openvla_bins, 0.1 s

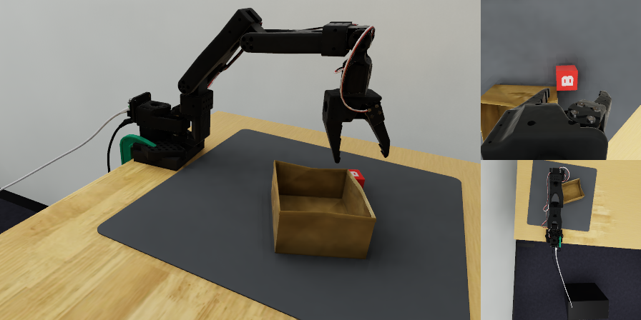R 151 -8 514, -1 90 43, 100 0 2, 57. Camera 275, 5 -90 -44

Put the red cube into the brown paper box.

128 128 128 128 127 128 123
